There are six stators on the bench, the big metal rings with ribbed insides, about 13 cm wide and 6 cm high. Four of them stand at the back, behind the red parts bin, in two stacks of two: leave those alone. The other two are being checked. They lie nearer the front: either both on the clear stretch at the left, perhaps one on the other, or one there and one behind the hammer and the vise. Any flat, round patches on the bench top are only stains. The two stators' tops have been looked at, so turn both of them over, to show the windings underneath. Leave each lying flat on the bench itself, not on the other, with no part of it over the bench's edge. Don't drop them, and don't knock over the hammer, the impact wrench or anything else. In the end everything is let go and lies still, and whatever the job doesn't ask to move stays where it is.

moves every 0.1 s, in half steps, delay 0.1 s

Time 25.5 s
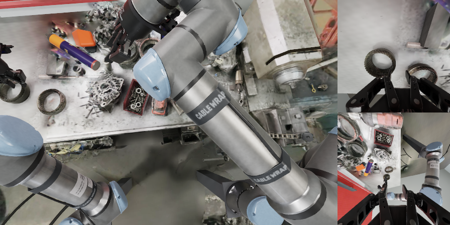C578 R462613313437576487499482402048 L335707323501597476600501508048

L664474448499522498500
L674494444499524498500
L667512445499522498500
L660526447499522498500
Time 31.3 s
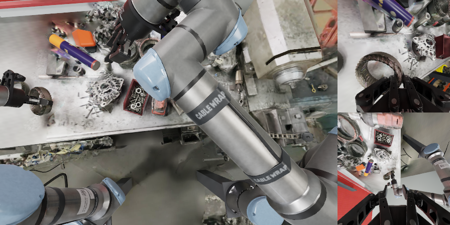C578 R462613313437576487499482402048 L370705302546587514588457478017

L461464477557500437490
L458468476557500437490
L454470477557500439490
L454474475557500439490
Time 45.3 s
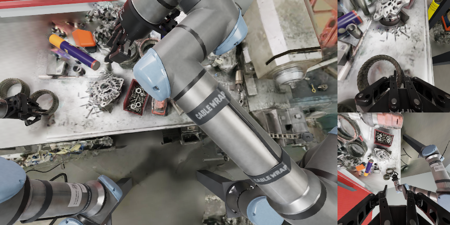C578 R462613313437576487499482402048 L359722294539592510525500403018

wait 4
L501506502
L501512502498500501490
L501516502
L500520500
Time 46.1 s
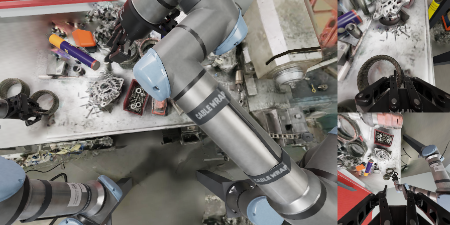C578 R462613313437576487499482402048 L359723294539591510525500403018

L500520500
L500518500
L502514499
L502510499
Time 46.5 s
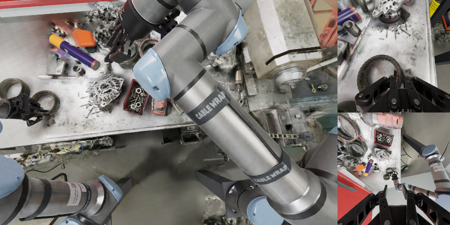C578 R462613313437576487499482402048 L358725294539592510525500403018

L504508499
L504506499
L504504499498500501530
L502502499498500501530
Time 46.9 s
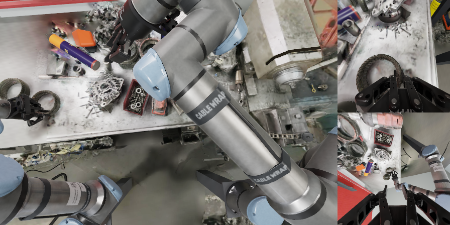C578 R462613313437576487499482402048 L359726294539592510525500403018

L502502499498500501530
L502502499498500501530
L502500499497500499528
L502500499497500499513
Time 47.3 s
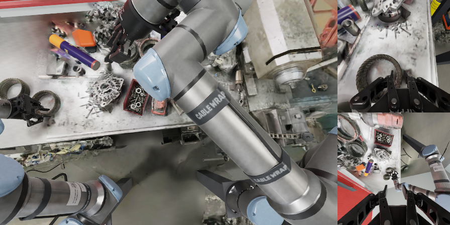C578 R462613313437576487499482402048 L359726294538592509525499403048

hold
hold
L499496498
L497492499
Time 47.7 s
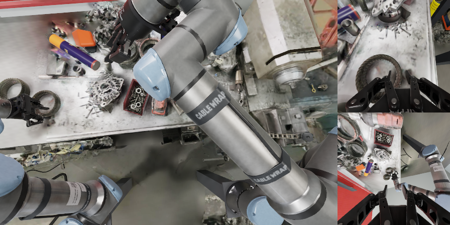C578 R462613313437576487499482402048 L359726294539592509525499403048

L495476498
L490460497
L486432497
L483412494
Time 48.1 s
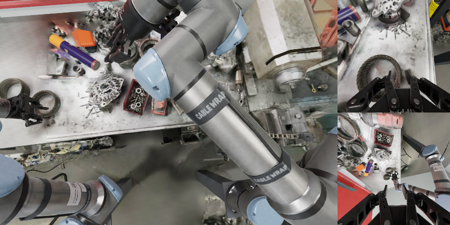C578 R462613313437576487499482402048 L358723294539592508525498403048

L481388490
L481372486
L487356479
L490344474
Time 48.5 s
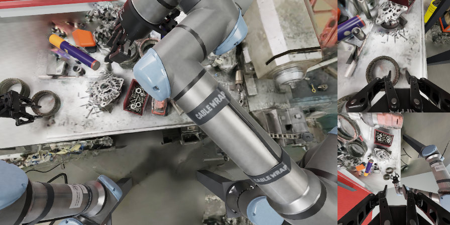C578 R462613313437576487499482402048 L356710293539592508525498403048

L495352472
L498360473
L499392477
L500418483
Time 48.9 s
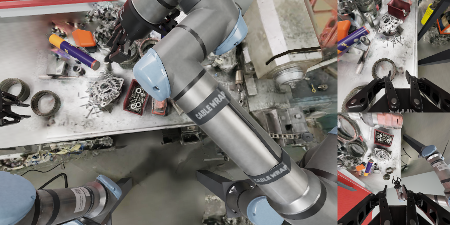C578 R462613313437576487499482402048 L356693290539592508525498403048

L499448487
L500470494
L499484496
L499490498
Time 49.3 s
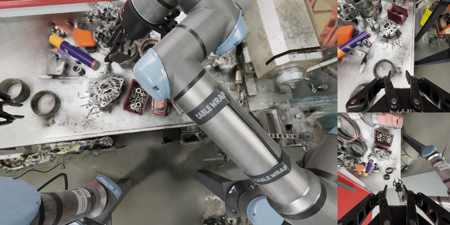C578 R462613313437576487499482402048 L356687289539592508525498403048

L499494498
L499496498
hold
hold
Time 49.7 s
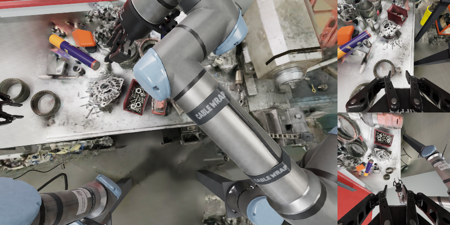C578 R462613313437576487499482402048 L356687289539592508525498403048

hold
hold
hold
hold
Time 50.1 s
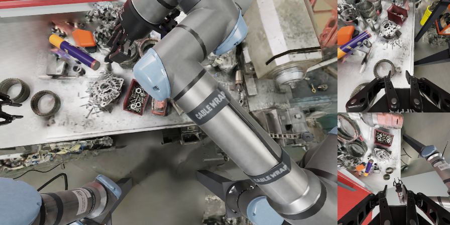C578 R462613313437576487499482402048 L356687289539592508525498403048

hold
hold
hold
hold
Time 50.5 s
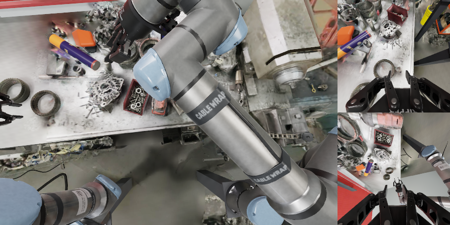C578 R462613313437576487499482402048 L356687288539592508525498403048

hold
hold
hold
hold
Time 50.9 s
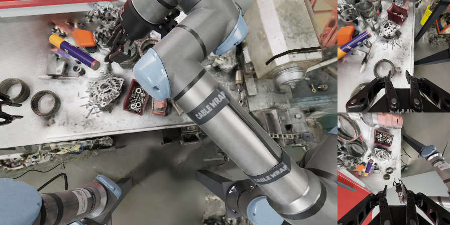C578 R462613313437576487499482402048 L356687288539592508525498403048

done
